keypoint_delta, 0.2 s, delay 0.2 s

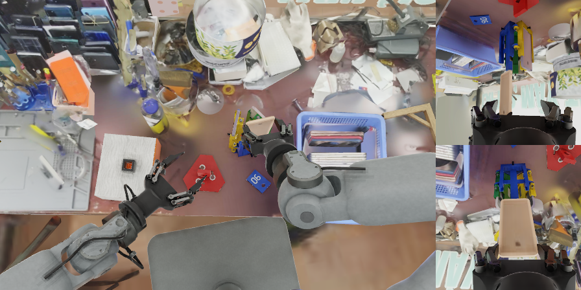R 98 928 287, -15 73 67, -98 -1 -21, 68. L -57 949 191, 66 38 65, -70 0 72, 76. Camera 1228, 0 97 25, 100 0 0

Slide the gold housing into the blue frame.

R501525502489501496510501501 L500500500500499500500500500
